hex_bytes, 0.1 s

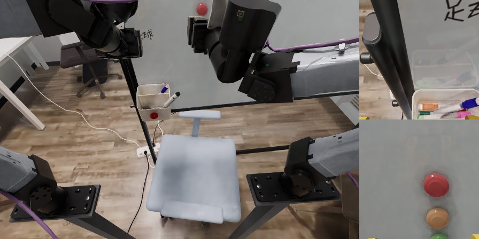R 57 165 452, -13 -8 99, 99 7 14, 48. L -162 225 465, -8 56 82, 100 3 7, 48. Camera 1418, -4 75 66, 100 6 0

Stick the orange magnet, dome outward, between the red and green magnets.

8067FE7EE8008008007BC80080080080080080079B
